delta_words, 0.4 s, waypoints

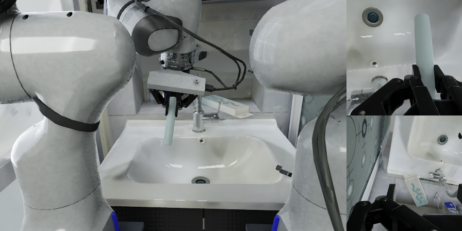R 297 -79 623, -4 97 25, -99 -1 -12, 89. L -15 234 692, -12 91 39, -98 -16 7, 24. Camera 375, -2 34 94, 100 5 0

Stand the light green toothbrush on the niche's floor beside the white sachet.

R tipaway 0 L left 43 up 1 away 145 tipnear 3 cw 24 tipright 17 close 24
